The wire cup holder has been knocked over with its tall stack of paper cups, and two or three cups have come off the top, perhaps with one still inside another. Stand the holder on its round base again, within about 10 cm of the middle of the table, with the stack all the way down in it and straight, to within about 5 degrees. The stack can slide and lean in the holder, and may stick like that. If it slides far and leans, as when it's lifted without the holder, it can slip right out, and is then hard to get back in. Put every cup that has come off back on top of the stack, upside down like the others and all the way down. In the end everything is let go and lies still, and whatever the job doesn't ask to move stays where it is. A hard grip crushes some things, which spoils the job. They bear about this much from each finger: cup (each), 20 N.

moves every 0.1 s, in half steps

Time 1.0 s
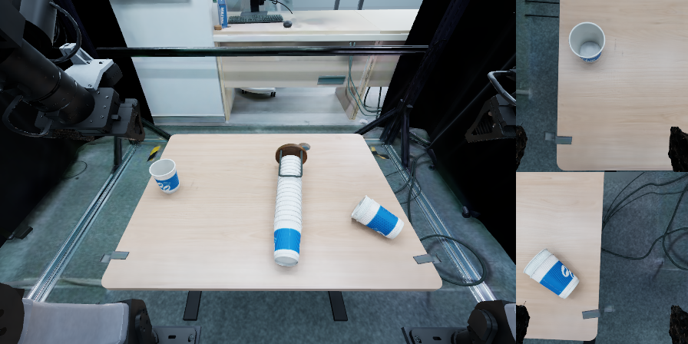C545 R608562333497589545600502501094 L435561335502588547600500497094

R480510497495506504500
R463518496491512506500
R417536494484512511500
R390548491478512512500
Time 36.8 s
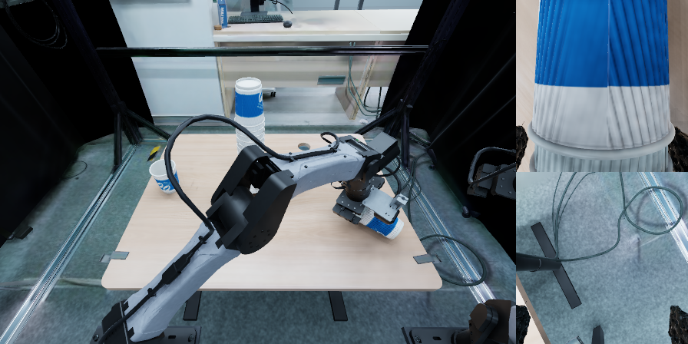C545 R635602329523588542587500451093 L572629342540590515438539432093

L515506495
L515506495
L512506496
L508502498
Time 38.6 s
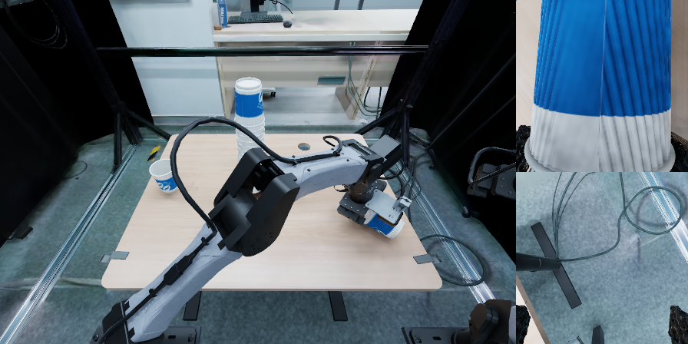C545 R635602329523588542587500451093 L574630341542589516439541432080

L498504499499500502494
L498504499499500502494
L498502499500500500494
L498500499500500500495
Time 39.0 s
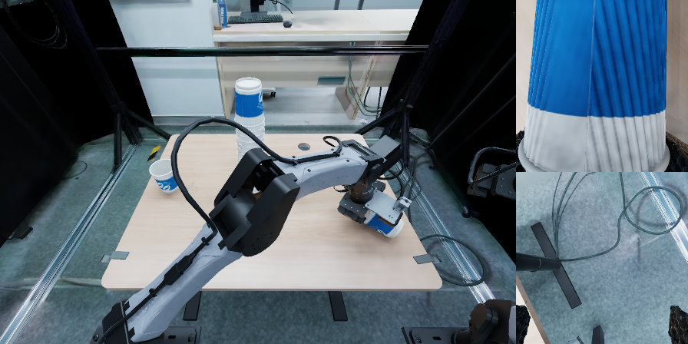C545 R635602329523588542587500451093 L574630341541590516439540432074

hold
L487486490492496505500
L478470479484494507507
L444446480474484505500
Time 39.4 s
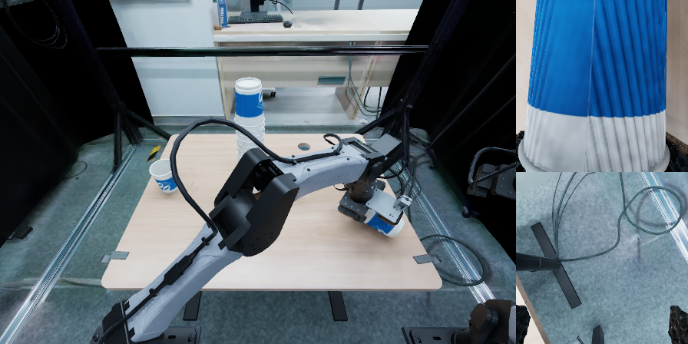C545 R635602329523588542587500451093 L574628340540590515440538430074

L416430484465474500500
L385406485464468494500
L367368498467462485500
L372338506480460471500
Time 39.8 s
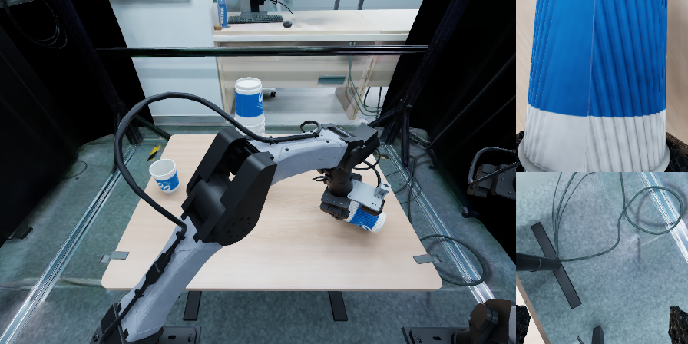C545 R635602329523588542587500451093 L556622340536593506452524416074

L381336502487462464500
L389348498496464457500
L397360500503466453500
L396366504512464446500
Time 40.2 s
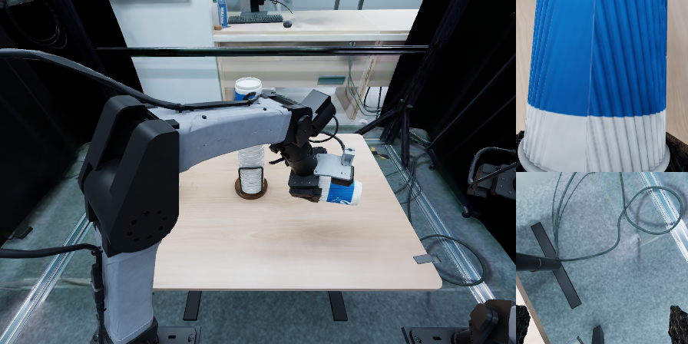C545 R635602329523588542587500451093 L535604340547587512475527407074

L397360512519462442500
L396356513529460438500
L397352519538460434500
L395356518544458433500
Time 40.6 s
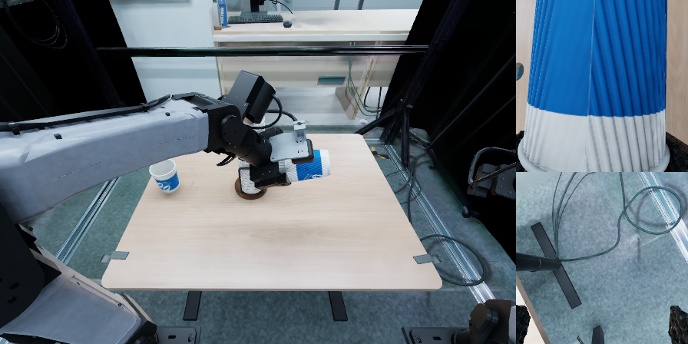C545 R635602329523588542587500451093 L514588342560572535506539408074

L391360520546456432500
L395366522548456433500
L399370523549456436500
L406376527544456436500
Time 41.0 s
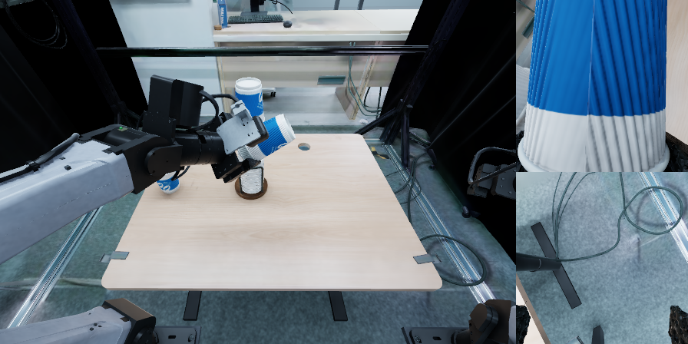C545 R635602329523588542587500451093 L495575345562546563542549423074

L407378530541456436500
L404388537535454435500
L401398543529454433500
L408422547520458440500
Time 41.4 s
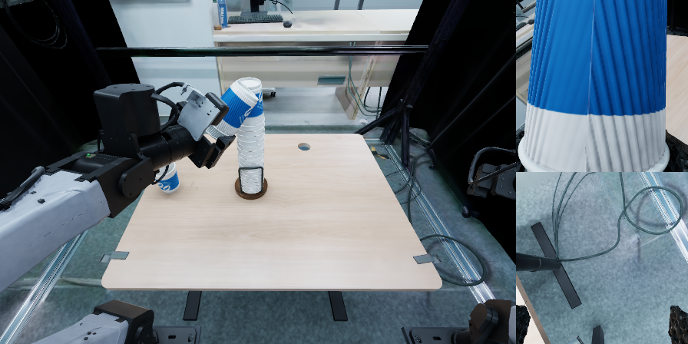C545 R635602329523588542587500451093 L479566353552524582573539443074

L416440549514464447500
L438456540510474461500
L454474533508480472500
L474474515509488482500
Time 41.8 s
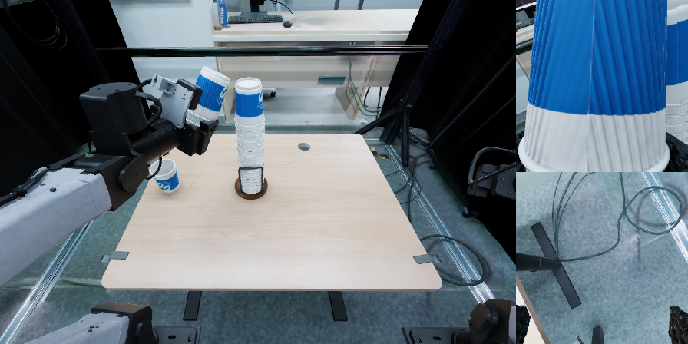C545 R635602329523588542587500451093 L470565360543518589586523454074

L485468505513494489500
L489466498515496495500
L490468496515496498500
L490468496515496498500
